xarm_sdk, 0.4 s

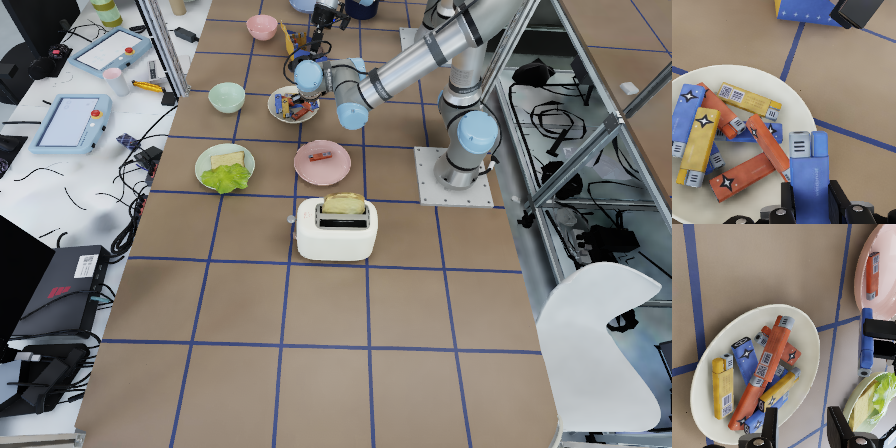R 518 -2 170, 26 61 -75, -6 78 62, 34. L 509 141 125, 0 -62 -78, -93 -29 23, 25. Camera 456 1138 999, -4 -49 -87, -100 -1 5
right.set_servo_cartesian([517.9, -1.6, 169.7, 140.2, 13.9, 172.8])
right.set_gripper_position(333)
left.set_servo_cartesian([508.7, 141.3, 125.2, 163.4, -35.3, -62.7])
left.set_gripper_position(240)

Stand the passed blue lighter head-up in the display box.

right.set_servo_cartesian([514.5, 21.0, 174.0, 137.4, 12.8, 171.4])
right.set_gripper_position(335)
left.set_servo_cartesian([512.7, 124.0, 131.9, 169.5, -40.1, -73.7])
left.set_gripper_position(2)
